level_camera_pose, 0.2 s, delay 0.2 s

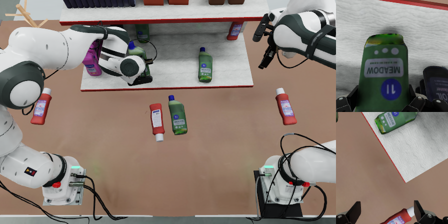R 415 734 527, 1 100 0, 49 0 87, 89. L -154 925 650, -2 79 61, -98 9 -15, 78. Camera 1044, 0 93 36, 100 0 0
R604683382501600500549500587089 L462731412498579561402509485078

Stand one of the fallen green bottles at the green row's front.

R604683382501600500549500587088 L462725437497556583400503495039
